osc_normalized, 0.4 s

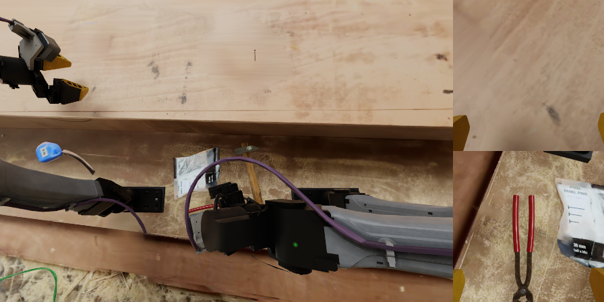R -26 25 155, -10 50 -86, 97 25 3, 92. L 337 418 194, 39 -51 -77, -79 -62 1, 93. Camera 59 -3 616, 17 1 -98, 1 -100 -1

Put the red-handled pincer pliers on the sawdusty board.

[0.001, -0.005, -0.015, 0.000, 0.000, 0.000, -0.99, 0.000, 0.000, 0.000, 0.000, 0.000, 0.000, -1.00]
